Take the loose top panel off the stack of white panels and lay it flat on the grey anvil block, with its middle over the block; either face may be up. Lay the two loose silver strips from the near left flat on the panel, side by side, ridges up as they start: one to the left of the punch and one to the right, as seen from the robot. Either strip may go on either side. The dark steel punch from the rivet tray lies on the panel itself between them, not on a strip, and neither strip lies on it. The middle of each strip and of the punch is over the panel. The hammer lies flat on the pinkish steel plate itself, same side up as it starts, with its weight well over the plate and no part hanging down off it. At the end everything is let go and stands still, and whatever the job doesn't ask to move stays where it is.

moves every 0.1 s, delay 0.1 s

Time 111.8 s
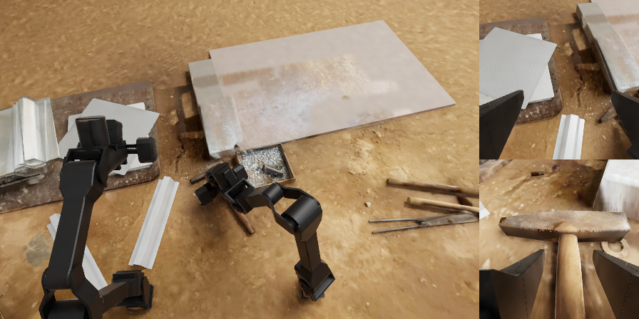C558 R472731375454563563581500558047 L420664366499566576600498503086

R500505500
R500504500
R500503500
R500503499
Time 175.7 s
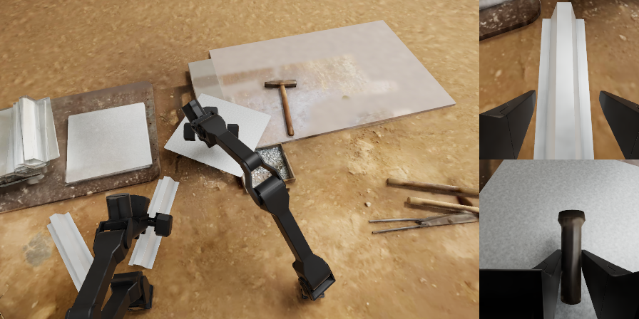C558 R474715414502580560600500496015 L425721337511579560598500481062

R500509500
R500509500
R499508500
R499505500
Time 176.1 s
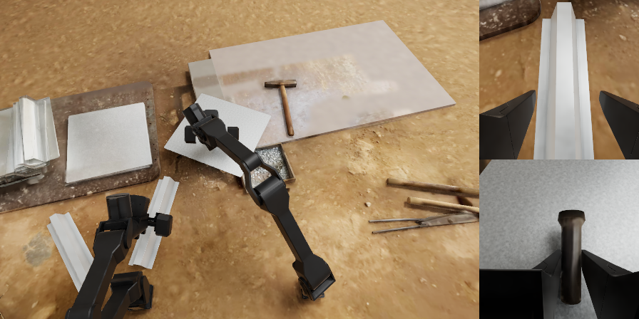C558 R474718414502580560600500496015 L425721337511579560598500481062

R500504500
R501504500500500500520
R500504499500500500520
R500503499499500500519
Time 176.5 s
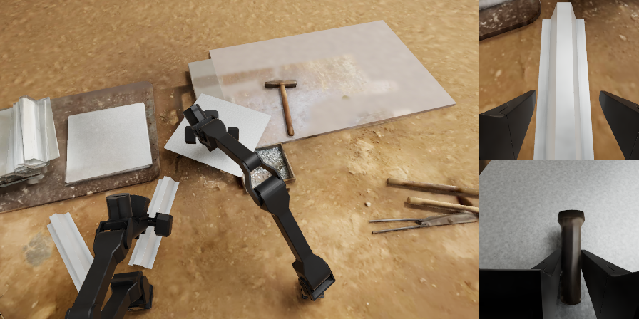C558 R474719414502579561600501496025 L425721337511579560598500481062

hold
R504492498
R509485497
R520474492
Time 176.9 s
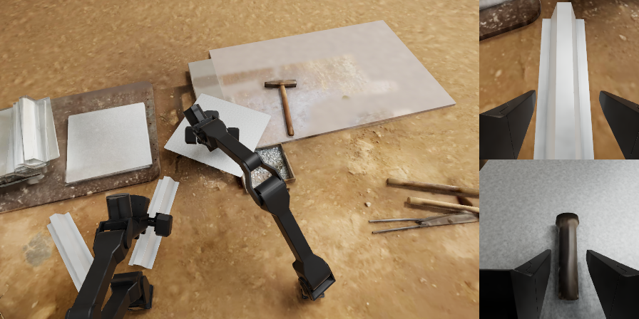C558 R475718414502580560600500496034 L425721337511579560598500481062

R528468488
R534468485500498500500
R536466485500498501500
R538466484499497501500
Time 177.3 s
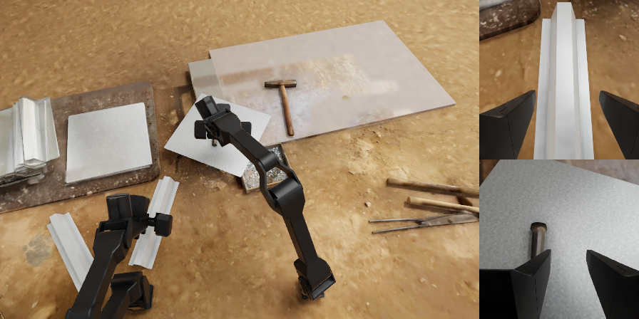C558 R486705410501580561600501497034 L425721337511579560598500481062

R539466484499497502500
R541467483500497502500
R541466483501496501500
R540467483501496501500
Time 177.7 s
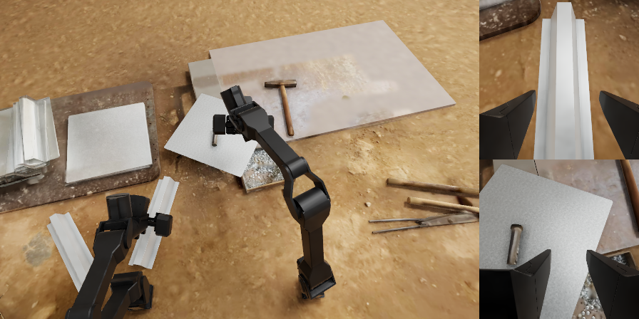C558 R502690404497579561600504501034 L425721337511579560598500481062

R539468483501496501500
R540468483502496501500
R541468483503496500500
R541468483504496500500
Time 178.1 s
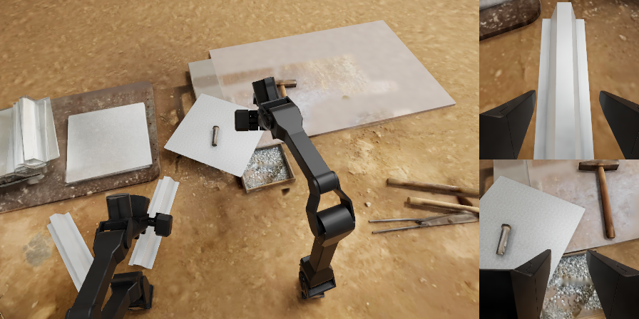C558 R518676397492577563600505506034 L425721337511579560598500481062

R540467483504496500500
R539469483504496499500
R538470484504496499500
R539469484505496499500
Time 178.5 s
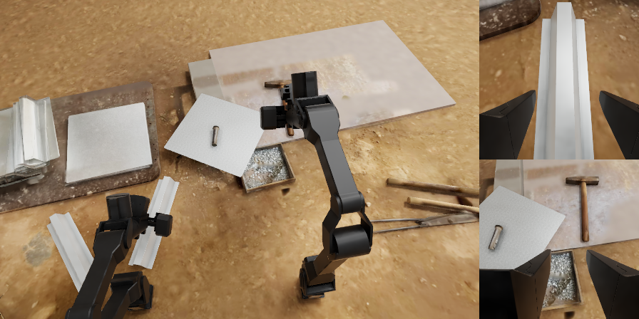C558 R534663391489574567599504511034 L425721337511579560598500481062

R541466483506496498500
R535472485506497498500
R527478488505498498500
R512490494
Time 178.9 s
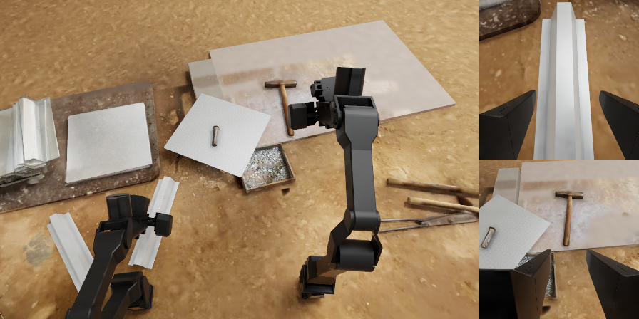C558 R550651385488568572599501516034 L425721337511579560598500481062

R503497498
hold
hold
hold
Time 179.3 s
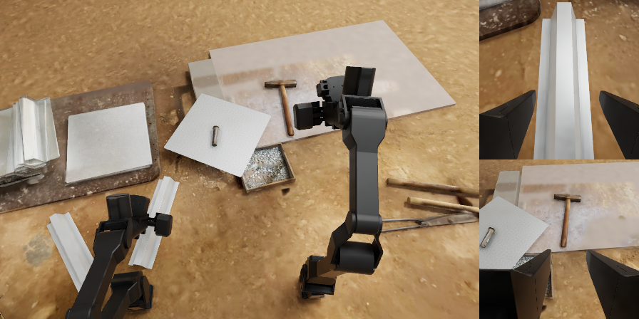C558 R551649384487567573599500517034 L425721337511579560598500481062

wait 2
L499504500
L499509500
L500511499
L500510499
L500508499
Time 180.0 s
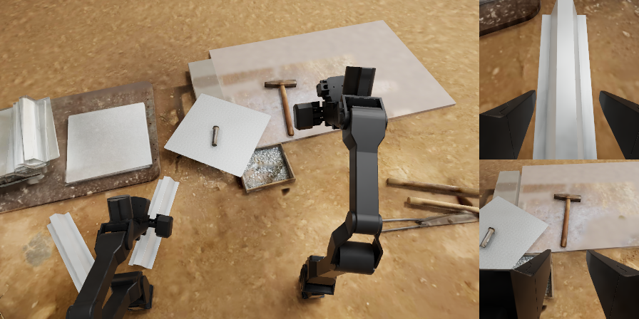C558 R551649384487567573599500517034 L425724337511579560598500481062

L500505500
L500505500
L500506500
L500507499
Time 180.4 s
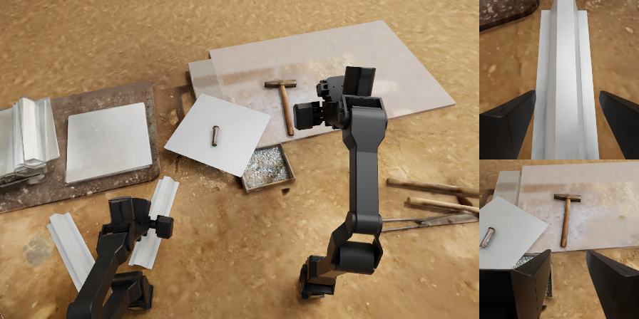C558 R551649384487567573599500517034 L425726337511579560598500481062

L500506499
L500505500
L500505500
L500506499
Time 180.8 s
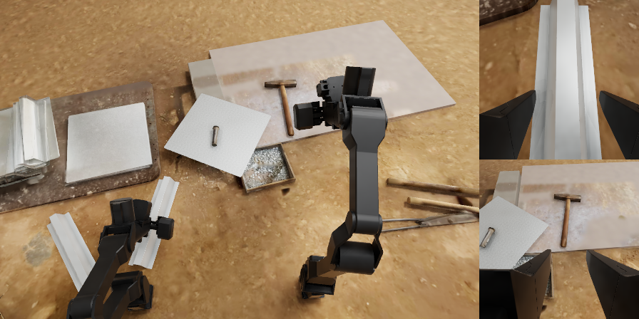C558 R551649384487567573599500517034 L425728337511579560598500481062

L500505500
L499505500
L500505499
L500505499
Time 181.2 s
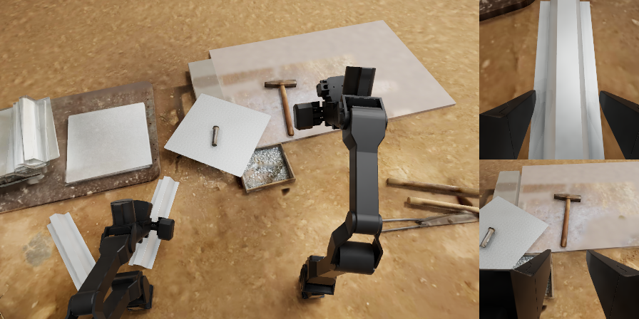C558 R551649384487567573599500517034 L425730337511579560598500481062

L500505499
L500505500
L500505500
L500503500500500500460
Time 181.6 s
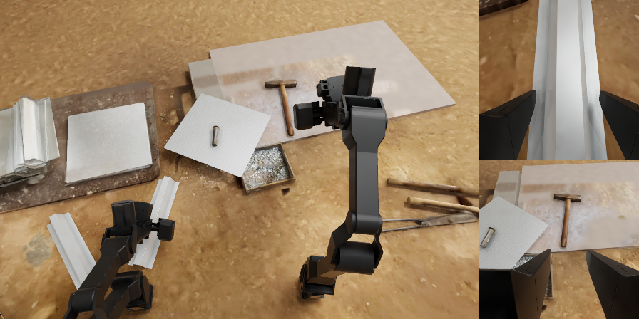C558 R551649384487567573599500517034 L425731337512579560598500481062

L500501499500500500460
L501501499500500500460
L500501500500500500462
L500501499499500500462
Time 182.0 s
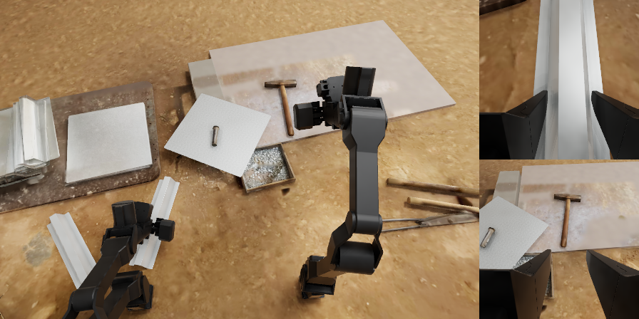C558 R551649384487567573599500517034 L425732337511579561598500481039

L500501499499500500462
hold
hold
hold
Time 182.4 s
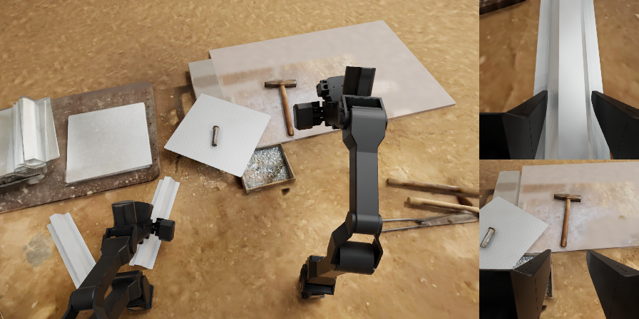C558 R551649384487567573599500517034 L425732337512579560598500481039

hold
L500498501
L500496501
L500494501
L500493501
L500494502
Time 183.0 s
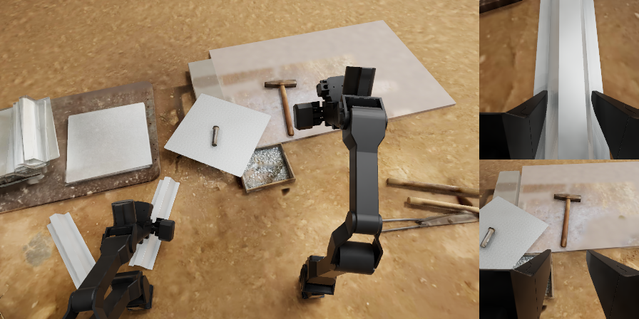C558 R551649384487567573599500517034 L425731337512580559598500481039

L499497501
L500498501
L500498501
L500498501
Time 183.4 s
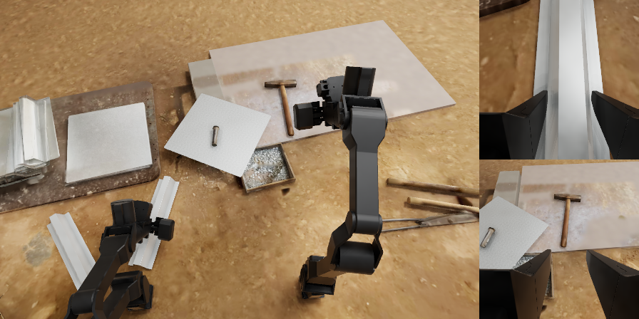C558 R551649384487567573599500517034 L425730337512580559598500481039

hold
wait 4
L500496500
L500492500
L500486502
